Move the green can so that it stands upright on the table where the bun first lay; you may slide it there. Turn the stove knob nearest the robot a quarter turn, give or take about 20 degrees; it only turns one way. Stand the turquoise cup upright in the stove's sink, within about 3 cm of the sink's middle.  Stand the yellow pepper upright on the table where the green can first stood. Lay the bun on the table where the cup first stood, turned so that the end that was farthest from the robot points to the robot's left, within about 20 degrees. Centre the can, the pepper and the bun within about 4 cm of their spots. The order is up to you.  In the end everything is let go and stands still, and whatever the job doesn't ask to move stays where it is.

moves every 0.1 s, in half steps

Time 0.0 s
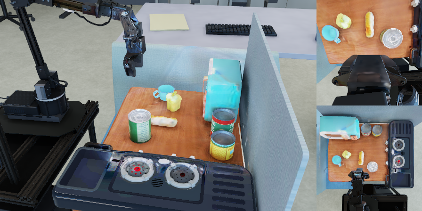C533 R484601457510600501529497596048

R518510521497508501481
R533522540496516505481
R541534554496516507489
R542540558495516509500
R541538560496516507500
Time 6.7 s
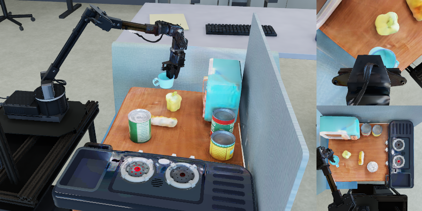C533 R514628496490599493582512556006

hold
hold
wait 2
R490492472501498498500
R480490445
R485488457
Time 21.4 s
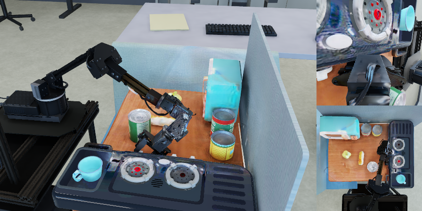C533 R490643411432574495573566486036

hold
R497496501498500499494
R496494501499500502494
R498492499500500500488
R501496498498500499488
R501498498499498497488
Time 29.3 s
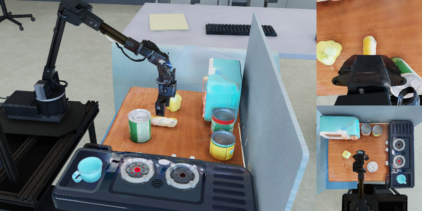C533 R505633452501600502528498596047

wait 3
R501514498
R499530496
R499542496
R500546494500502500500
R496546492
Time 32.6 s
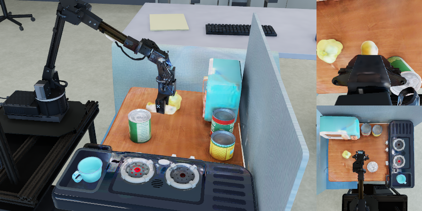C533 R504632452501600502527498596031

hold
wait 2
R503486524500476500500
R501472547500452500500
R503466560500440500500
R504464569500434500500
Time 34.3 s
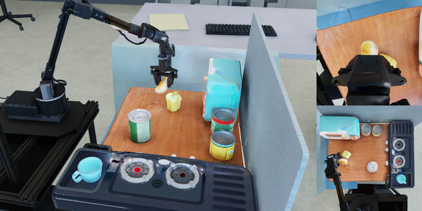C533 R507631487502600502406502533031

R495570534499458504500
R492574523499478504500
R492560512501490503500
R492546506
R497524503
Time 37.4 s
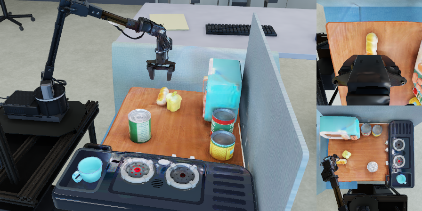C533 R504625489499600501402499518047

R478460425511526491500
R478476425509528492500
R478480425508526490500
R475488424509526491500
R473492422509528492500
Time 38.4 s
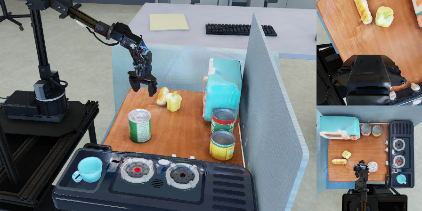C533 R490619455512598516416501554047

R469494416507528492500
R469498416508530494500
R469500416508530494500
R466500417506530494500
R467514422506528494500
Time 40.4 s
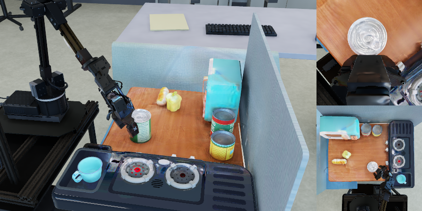C533 R479634427523595520434500575047

R497500495
R497500495
R497500495
R497502497
hold
hold
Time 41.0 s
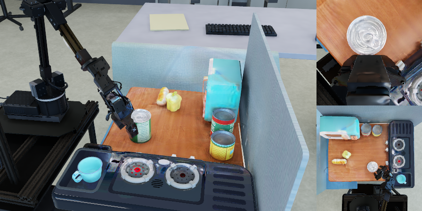C533 R479635427523595520435500576047

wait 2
R508518509500496500500
R515536520500494500500
R518532523
R522518522
R529506527
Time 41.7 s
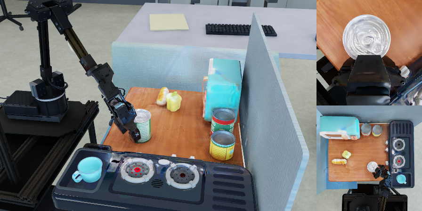C533 R481640429523595520433500575047

R532502530
R533502534
R537500535498496499500
R541498541
R544500544
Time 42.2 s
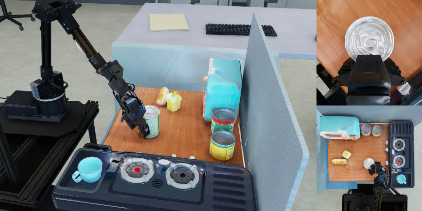C533 R488641435523595520434500575047

R531500533
R528500530
R528500528
R530498529
R525498527
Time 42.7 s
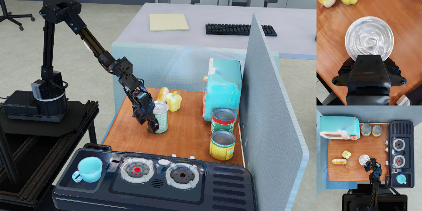C533 R494641441523595521434500575047

R515500520
R514500515
R514500515
R515500518
R515500518
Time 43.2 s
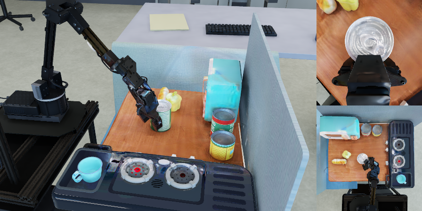C533 R497641443523595521434500575047

R515500520
R512500515
R509500511
R506500506
R504500506
R504498506
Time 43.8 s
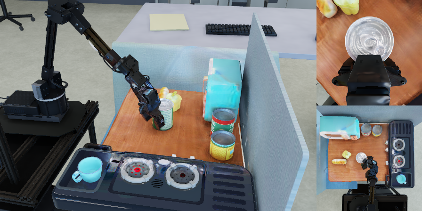C533 R498641445523595521433500574047

R502500507
R503500505
hold
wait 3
R485496487501502503500
R473492474501504504500
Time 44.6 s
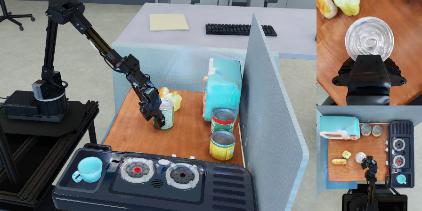C533 R498641445522595521432500574047

R473466468
R478440470501502498500
R487408477499504496494
R490390484499504497494
R503380503497500497488
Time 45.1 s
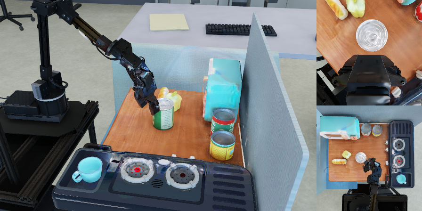C533 R495624443520596522432497574041

R511380516497498497488
R519398532498514499488
R527416540499532504490
R532442557499542510493
R536458563496550513500
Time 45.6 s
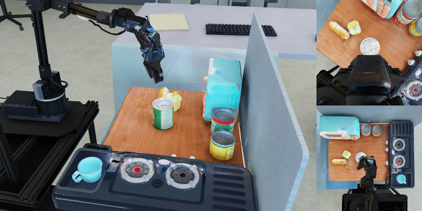C533 R500602450521597514459496591024

R539476572497552514500
R544490578499550515500
R541518575499550516500
R537540567499550516500
R530560556499552516500
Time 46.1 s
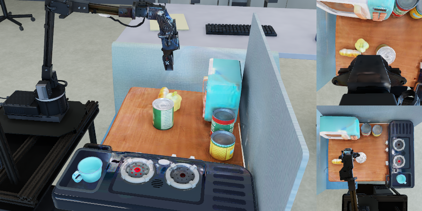C533 R511603466514599505511493599024

R527572545499552515500
R520580534499554515500
R516584527497554514500
R511568518498542512500
R508552513499532510500
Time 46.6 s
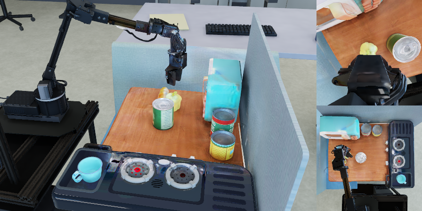C533 R514619473503600501553497585024

R506526506501516504500
R502510501
hold
R503498497
hold
hold
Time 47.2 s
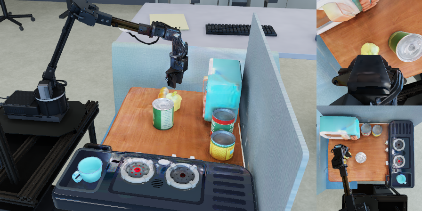C533 R515622475501600501559499581024

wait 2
R499520497
R495540496
R495546496
R495552496
R496534499
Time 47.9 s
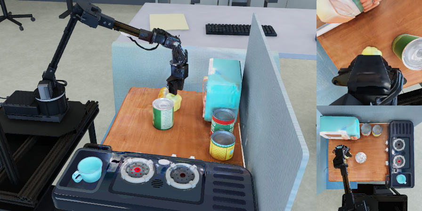C533 R516629475504600501559497581024

R494518498
R496508499499500504495
R496504499499500504495
R496504499499500504494
R497504497499500502494
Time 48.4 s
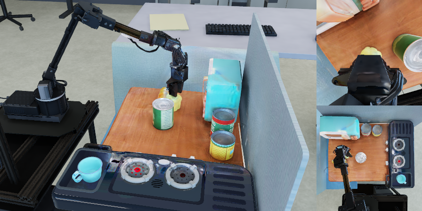C533 R516631475503600501559497581019

R497504497499500502494
R496502499499500502494
R498502499499500502495
R499502497500500500495
R500500500500500500495
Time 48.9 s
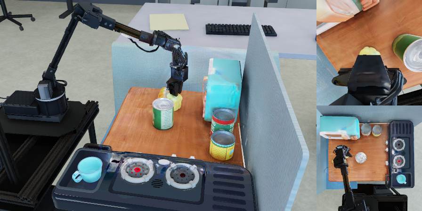C533 R516631475503600501559497581009

R499500502500500500495
R500502500500500500495
R498502499499500502495
R500502500500500500495
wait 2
R498476499499500502507
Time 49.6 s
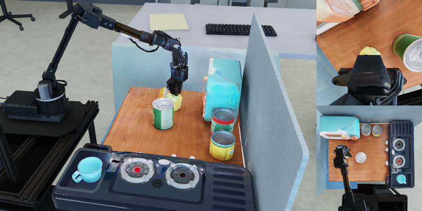C533 R516631475504600501559497581004

R500450500
R502434501
R506428500
R504448499500500494500
R503472499500500494500
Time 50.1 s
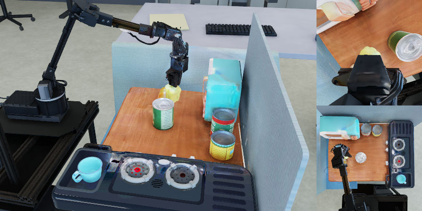C533 R515622474500600500559500581005

R503486499
R503488499
R501488498
R502488501
R500492500
R500496500
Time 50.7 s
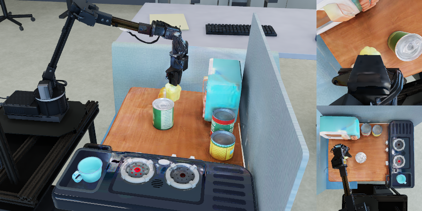C533 R515621474501600500559499581005

hold
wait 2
R475500485500502500500
R453502470501504498500
R437496467
R434492472
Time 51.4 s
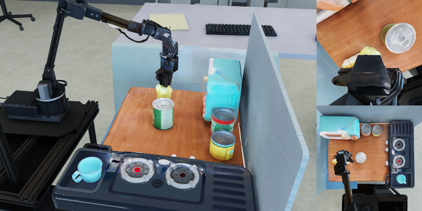C533 R505621472500600500560500580005

R431490473
R460494482
R461494477
R448498466
R435496460
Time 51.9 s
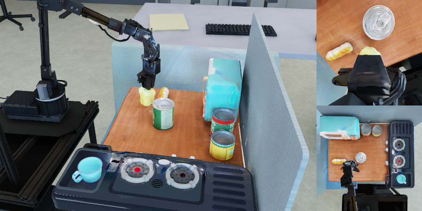C533 R491621466500600500560499580005

R461494470
R471496461
R465500446
R459500434
R477504425
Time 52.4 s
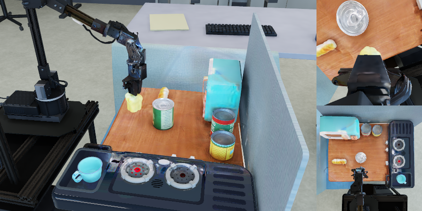C533 R483620457501600500559499581005

R495510418
R501514427
R518520434
R530526442
R529526451
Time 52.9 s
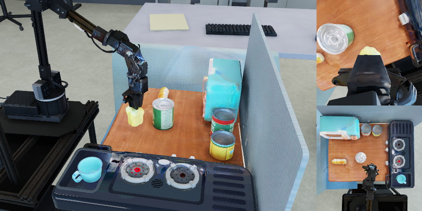C533 R485623441502600500560499580005

R521522463502502501500
R515524473
R512528483
R508526490
R507522492
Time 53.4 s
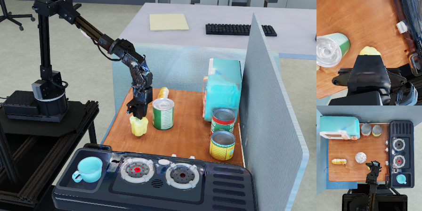C533 R488628436501600500560499580005

R506514494
R501516496
R501516496502500501500
R501518498
R498520499
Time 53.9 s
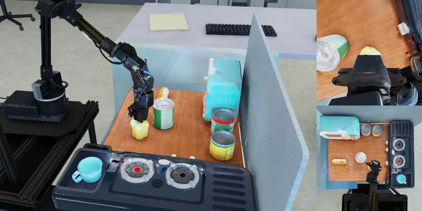C533 R488631436501600500560499580005

R501514498
R501508498
R501506498
R501506498
R501506498
R501506498
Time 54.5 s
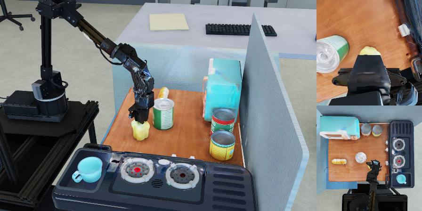C533 R489631435502600500560499580005

R501504498
hold
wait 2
R500502500500502500521
R500502500500502500521
R500502500502500501513
